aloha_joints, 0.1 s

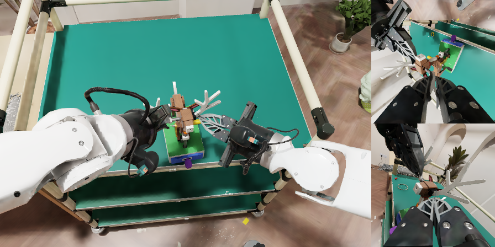R joints -2 -34 -33 -100 50 -21 -10, 520 -61 188, 63 75 -21, 74 -49 47, 0. L joints -12 -43 24 -109 17 5 -29, 509 24 208, 56 -48 -68, -14 75 -64, 9. Camera 179 6 746, 51 -5 -86, -9 -100 1
[-0.206, -0.755, 0.421, -1.898, 0.295, 0.083, -0.513, 0.10, -0.029, -0.597, -0.582, -1.748, 0.870, -0.361, -0.168, 0.00]

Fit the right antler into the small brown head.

[-0.211, -0.758, 0.419, -1.903, 0.292, 0.087, -0.519, 0.00, -0.029, -0.598, -0.582, -1.747, 0.871, -0.362, -0.168, 0.00]
